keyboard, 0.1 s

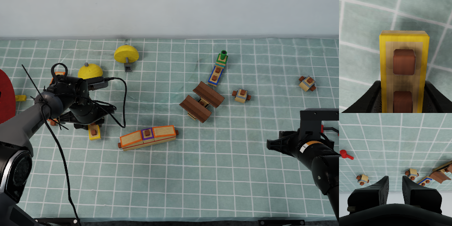R 293 701 245, 0 82 58, -100 -1 0, 21. L -225 808 319, -1 100 1, 98 1 21, 31. Camera 852, 0 92 40, 100 0 0

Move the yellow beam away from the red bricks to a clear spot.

R> x1 L> a1 f6 s1 x31
